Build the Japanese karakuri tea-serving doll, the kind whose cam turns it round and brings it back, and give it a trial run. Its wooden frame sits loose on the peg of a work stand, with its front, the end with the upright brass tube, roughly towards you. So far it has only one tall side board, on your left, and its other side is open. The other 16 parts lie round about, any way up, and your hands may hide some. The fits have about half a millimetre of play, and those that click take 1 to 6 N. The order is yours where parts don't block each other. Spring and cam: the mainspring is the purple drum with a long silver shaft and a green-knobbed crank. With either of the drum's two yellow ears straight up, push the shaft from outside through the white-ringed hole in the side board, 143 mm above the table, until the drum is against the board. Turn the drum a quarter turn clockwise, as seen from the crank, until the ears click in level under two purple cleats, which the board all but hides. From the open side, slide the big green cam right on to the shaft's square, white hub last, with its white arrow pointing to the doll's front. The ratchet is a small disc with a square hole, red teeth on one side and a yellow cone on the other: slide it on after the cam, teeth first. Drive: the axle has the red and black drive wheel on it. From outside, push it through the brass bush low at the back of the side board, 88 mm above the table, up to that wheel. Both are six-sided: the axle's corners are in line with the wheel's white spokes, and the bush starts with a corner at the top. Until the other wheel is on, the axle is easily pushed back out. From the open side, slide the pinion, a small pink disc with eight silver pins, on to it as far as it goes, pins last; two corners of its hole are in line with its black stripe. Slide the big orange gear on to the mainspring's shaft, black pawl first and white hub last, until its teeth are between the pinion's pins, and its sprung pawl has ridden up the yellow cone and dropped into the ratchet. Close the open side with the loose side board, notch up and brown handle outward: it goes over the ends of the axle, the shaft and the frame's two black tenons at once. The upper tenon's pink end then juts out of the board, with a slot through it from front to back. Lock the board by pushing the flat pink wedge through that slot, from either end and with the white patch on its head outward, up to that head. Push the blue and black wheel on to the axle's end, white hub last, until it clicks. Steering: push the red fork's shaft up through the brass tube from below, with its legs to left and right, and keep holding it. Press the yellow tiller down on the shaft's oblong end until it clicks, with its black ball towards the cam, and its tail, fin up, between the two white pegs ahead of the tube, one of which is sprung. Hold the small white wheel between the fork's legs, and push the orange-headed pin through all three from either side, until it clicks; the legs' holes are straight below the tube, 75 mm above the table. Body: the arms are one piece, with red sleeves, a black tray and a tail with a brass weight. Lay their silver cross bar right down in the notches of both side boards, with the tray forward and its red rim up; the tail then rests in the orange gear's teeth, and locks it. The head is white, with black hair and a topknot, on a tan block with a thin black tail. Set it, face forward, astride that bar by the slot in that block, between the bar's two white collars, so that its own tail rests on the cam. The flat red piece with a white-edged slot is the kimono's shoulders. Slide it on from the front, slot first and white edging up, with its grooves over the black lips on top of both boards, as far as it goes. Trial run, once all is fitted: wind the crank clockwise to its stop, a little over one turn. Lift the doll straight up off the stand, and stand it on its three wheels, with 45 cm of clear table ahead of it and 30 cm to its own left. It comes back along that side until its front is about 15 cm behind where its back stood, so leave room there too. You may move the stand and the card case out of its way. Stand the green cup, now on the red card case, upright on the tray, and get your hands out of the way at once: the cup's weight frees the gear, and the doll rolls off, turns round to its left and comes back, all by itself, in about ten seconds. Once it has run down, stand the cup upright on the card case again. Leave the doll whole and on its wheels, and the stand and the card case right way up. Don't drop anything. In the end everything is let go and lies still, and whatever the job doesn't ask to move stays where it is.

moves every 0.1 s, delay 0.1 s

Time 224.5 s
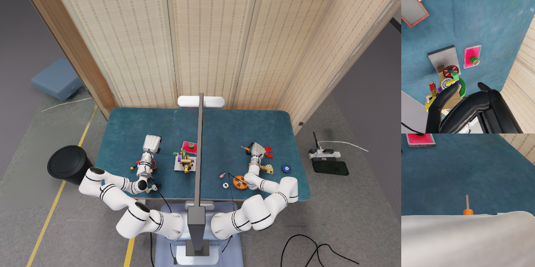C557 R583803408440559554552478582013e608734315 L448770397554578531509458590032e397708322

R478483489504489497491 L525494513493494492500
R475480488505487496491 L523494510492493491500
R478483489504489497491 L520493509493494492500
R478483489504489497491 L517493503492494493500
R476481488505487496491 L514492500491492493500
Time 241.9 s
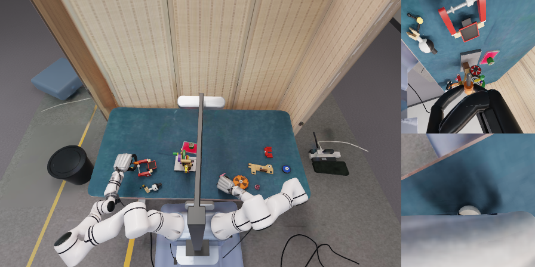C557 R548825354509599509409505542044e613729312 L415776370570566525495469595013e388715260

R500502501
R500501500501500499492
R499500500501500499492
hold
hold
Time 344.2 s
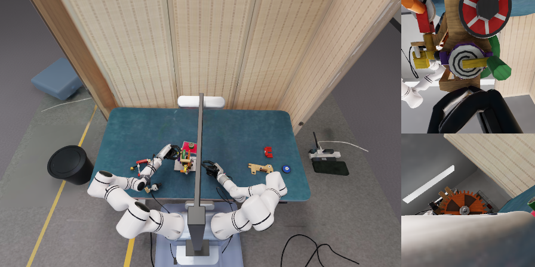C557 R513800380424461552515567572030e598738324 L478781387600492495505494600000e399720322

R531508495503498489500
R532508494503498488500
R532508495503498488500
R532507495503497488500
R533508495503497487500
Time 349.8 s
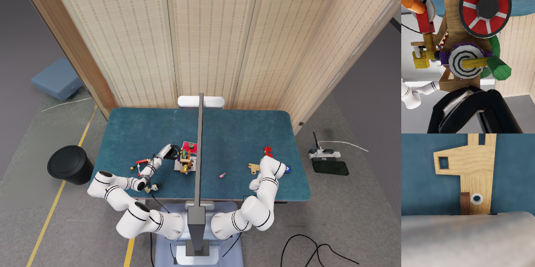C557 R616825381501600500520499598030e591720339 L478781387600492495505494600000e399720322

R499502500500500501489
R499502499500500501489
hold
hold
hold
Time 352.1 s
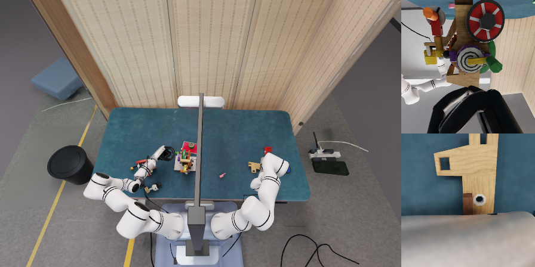C557 R614819380496600500520500598011e593713339 L467784386600490500500500600000e397719320

R481487504502499507493 L477513496494497500500
R471487503503499512493 L473516496492497499500
R478490503502499509493 L478514497494498501500
R479493502502499509493 L489512502495500500500
R470493502502499512493 L495513506494502498500
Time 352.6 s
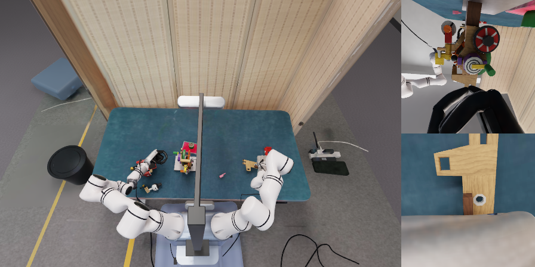C557 R602813380479598503519501598012e595706339 L456791385599488506496513599000e396719318

R471494502502499511493 L496514506495502500500
R472494503503499512493 L505517508495503498500
R469493502503499513493 L513521512493504495500
R472493502502499511493 L516520511495504497500
R473494503502499511493 L519521509495503496500
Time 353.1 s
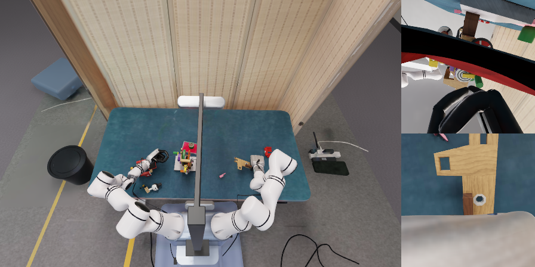C557 R585811380457590505516502599012e597705337 L459799390598482503501523597000e402724324

R473494502502500512493 L522525509492502493500
R472494502502500512493 L526528509492502493500
R483495502502499507493 L518518505496502497500
R480495502502499508493e507504495 L509508499
R471494502503500512493
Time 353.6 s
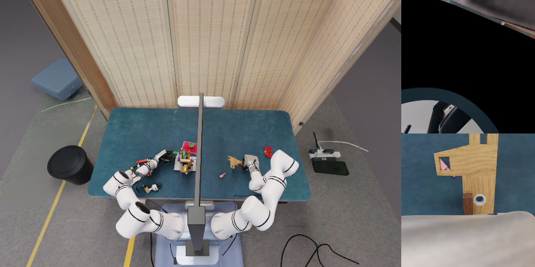C557 R574810380443582506515503599012e599705336 L467808394596474503506533594000e412734328

R470494502503499512493
R471494502502499512493
R469493503502499513493
R472494503503499511493
R473494503503500511493
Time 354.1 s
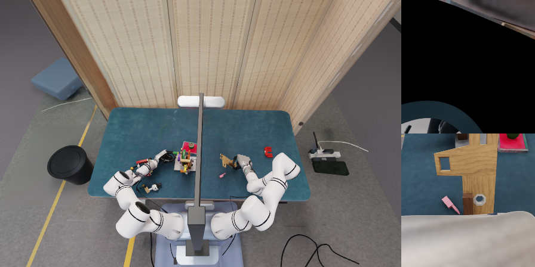C557 R556807380425565507512503599012e601710334 L467808393597474503506533594000e412734328

R469493504503500514493
R472494504503499512493
R473495503503499511493
R469494503503499513493
R472494503503499511493
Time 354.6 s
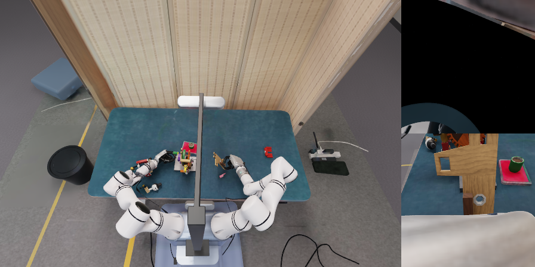C557 R541805380412547508511503599012e601717333 L467808393597474503506533594000e412734328

R474494504503500511493
R470493504503500513493
R473494503503499511493
R473495503503500512493
R472495504503500512493
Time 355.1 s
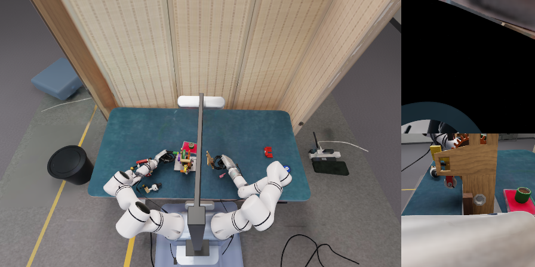C557 R526803380404526508509502600012e598727332 L467808394597474503506533594000e412734328

R474495503503499511493
R487496504502500506493
R490497503502500504493
R488496504502500506493
R487496503502500506493
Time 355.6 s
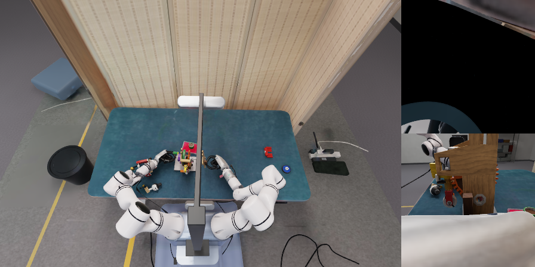C557 R515801381401511507507501600012e594734330 L467808394597474503506533594000e412734328

R491497503502501504493
R493497503501500503493
R494497503501500503493
R494497503502500503493e499507496
R494497502502500503493e498507495
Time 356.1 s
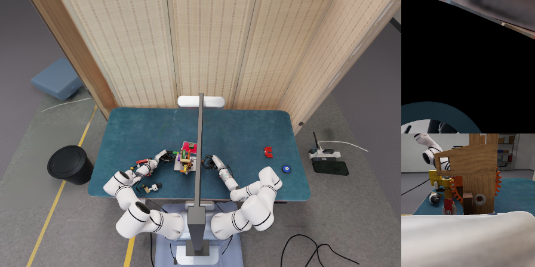C557 R509801381400503506506500600012e591738329 L467808394597474503506533594000e412734328

R496498503501501503493
R497498503
R499498503
R501498503
R501498503
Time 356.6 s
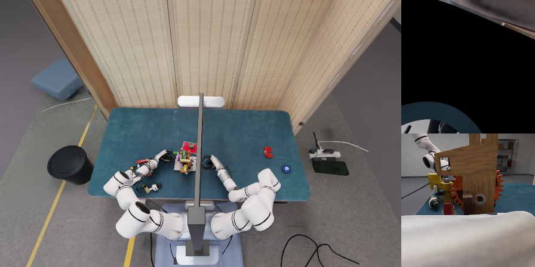C557 R507800381400500507507500600012e590740328 L467808394597474503506533594000e412734328

R502498503
R502498503
R501498502
R501498502
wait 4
L503500500
L506499500
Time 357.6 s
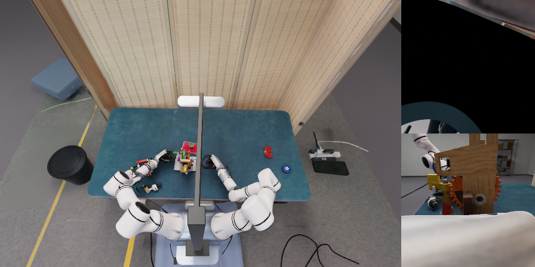C557 R508800382400500507507499600012e590740329 L467808394597475503506532594000e412734328

L506499500
L505499501
L506500501
L505499500
L505499499
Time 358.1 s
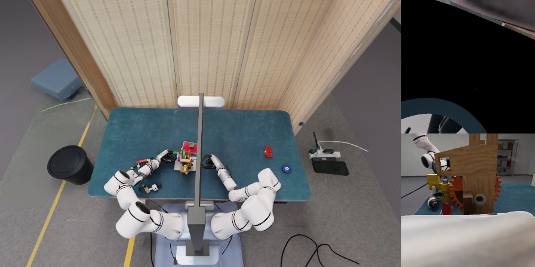C557 R508800382400500507507499600012e590740329 L470808393597474503506533594000e413734328

L505500500
L505499500
L505499500
L503499500
hold
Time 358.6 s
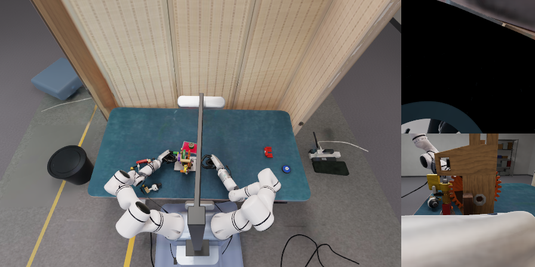C557 R508800382400500507507499600012e590740329 L472808393597474503506533594000e413733328

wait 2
R498501499
R496502498499501500492
R494503498
R493501499
R494501500
R494501501
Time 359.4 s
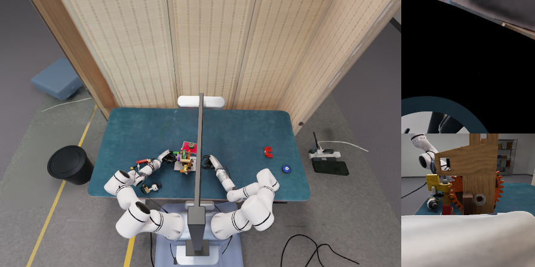C557 R505800381400500508508500600012e589741329 L472808393597474503506533594000e413733328

R494501501
R495501500
R494500501
R493500501
R494500501
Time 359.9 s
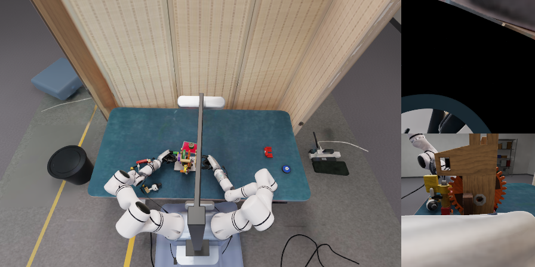C557 R502800381400500508508501600012e587742329 L472808393597474503506533594000e413733328

R495501501
R494501501
R494501501
R493500500
R493501500
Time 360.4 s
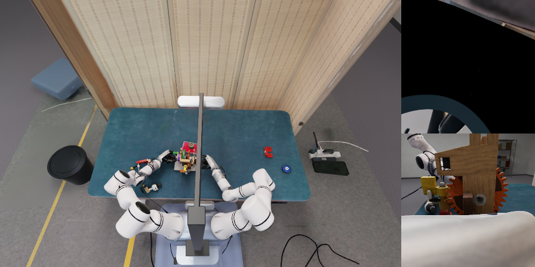C557 R499800382400500509509501600012e584743330 L472808393597474503506533594000e413733328

R493501500
R493502500
R500500500
R500500500
hold
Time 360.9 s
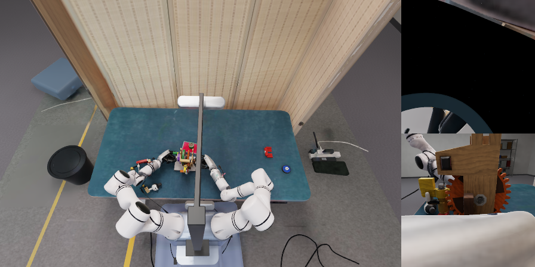C557 R497800382400500508508500600012e583744330 L472808393597474503506533594000e413733328

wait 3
R501500500
R502501500
R501501499
R500501499
R499501499
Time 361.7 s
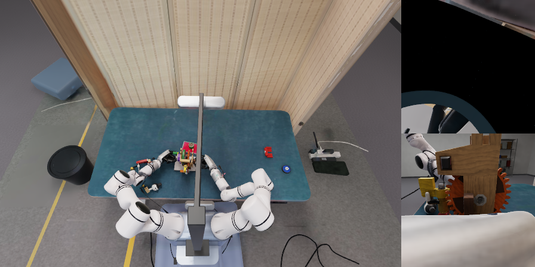C557 R497800382400500508508500600012e583744330 L472808393597474503506533594000e413733328

R497501500
R495501500
R494500499
R495500499
R500500500
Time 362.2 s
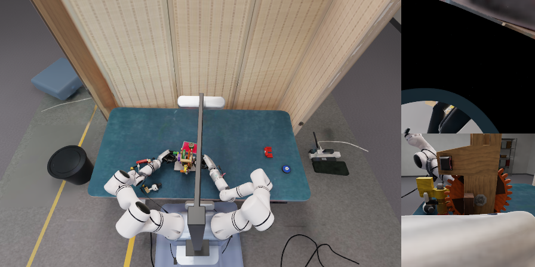C557 R496800382400501509509500600012e582744330 L472808393597474503506533594000e413733328

R500500500500500500492
hold
hold
hold
hold
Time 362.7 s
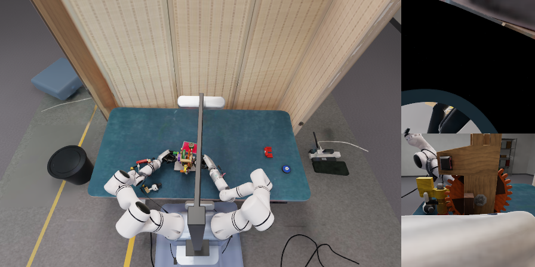C557 R496800382400501509509500600012e582744330 L472808393597474503506533594000e413733328

R500500500499500500518
R501500499499500500518
R501499499499500501510
R502500499499499500505
R502501499499499500510
R501501499499500500510
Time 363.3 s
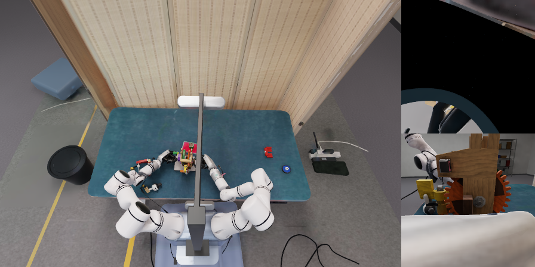C557 R496799382400500509509500600021e583744330 L472808393597474503506533594000e413733328

R500502498499500500506
R500502498
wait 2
R506501499
R512501499
R520501498501500499500
